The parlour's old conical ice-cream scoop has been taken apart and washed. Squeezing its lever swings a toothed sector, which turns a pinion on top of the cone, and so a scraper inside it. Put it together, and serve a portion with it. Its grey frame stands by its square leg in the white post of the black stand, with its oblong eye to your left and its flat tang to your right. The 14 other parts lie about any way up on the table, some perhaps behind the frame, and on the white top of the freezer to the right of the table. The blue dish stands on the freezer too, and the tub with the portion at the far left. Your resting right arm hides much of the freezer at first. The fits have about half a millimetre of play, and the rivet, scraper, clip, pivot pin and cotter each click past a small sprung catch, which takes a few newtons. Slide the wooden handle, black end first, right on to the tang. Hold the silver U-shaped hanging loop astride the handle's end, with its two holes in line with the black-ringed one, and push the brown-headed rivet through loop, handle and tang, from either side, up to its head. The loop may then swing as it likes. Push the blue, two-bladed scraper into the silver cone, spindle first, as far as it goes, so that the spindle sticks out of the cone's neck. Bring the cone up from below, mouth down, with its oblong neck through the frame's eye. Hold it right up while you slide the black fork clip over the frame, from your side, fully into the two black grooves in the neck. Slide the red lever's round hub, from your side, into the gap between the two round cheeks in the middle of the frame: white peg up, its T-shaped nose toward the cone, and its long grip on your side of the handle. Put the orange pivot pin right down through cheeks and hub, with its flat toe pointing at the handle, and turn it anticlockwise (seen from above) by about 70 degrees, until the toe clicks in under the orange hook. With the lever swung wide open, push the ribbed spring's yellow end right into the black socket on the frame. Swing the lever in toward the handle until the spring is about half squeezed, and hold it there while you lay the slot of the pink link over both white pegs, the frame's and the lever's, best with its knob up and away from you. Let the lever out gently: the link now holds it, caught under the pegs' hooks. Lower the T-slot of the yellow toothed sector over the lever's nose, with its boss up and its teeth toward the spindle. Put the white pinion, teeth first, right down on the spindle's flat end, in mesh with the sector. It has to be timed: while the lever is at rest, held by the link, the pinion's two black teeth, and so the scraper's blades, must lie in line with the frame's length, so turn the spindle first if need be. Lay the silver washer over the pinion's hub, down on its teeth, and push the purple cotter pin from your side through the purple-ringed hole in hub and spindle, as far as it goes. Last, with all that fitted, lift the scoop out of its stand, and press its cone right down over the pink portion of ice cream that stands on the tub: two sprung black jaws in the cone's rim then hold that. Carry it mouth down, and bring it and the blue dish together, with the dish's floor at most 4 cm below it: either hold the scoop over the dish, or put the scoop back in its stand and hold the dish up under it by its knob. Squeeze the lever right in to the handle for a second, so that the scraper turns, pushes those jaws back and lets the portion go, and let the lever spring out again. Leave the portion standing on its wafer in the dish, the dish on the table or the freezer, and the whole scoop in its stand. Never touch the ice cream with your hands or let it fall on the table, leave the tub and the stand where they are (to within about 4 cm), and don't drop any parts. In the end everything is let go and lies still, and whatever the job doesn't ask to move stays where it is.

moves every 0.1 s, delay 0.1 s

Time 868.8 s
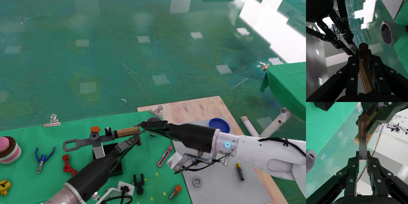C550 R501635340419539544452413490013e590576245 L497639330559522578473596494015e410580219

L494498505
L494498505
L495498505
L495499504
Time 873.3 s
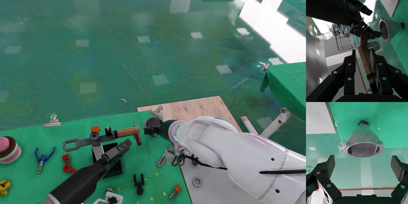C550 R517663357485580559402496480096e571570262 L490637323559522578472596494027e402576216

R492501511503501499500
R493504507
R491502507
R492501508502500500500
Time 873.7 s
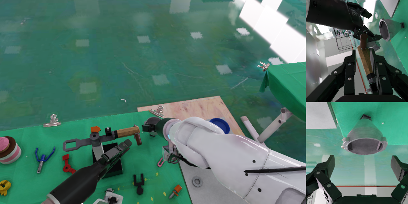C550 R517664360488578561402499483096e567572262 L490637323559522578472596494027e402576216

R492501508
R490502506 Le500497505
R493501504501500501500 Le500497505
R494498503
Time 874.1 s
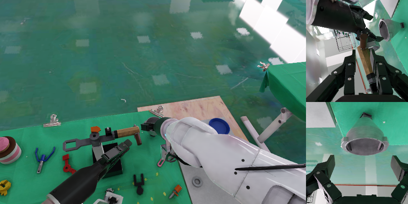C550 R516665363490577562401500483096e563572262 L490637323559522578472596494027e402576217

R495498502e501496503
R496498501e502495503
R497496503
R498496504
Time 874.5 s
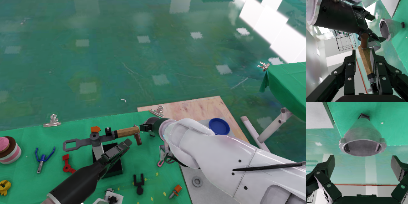C550 R515666363489577562401500483096e563572263 L490637323559522578472596494027e402575217

R498497502
R499498501
hold
hold
